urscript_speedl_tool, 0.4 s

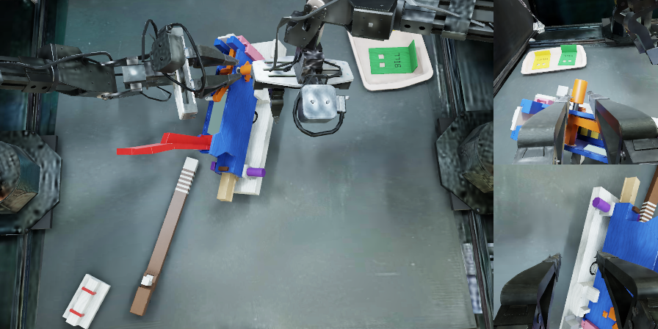R 67 716 262, -11 90 -43, -98 -16 -7, 34. L -27 720 350, 96 20 19, 18 7 -98, 15. Camera 874, -1 97 24, 100 1 0

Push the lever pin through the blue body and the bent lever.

speedl(in_tool([0.028, 0.035, 0.036, 0.19, -0.17, -0.64]), a=5) # right
rq_move(111) # right
speedl(in_tool([0.001, -0.001, 0.000, 0.00, 0.00, 0.00]), a=5) # left
rq_move(190) # left
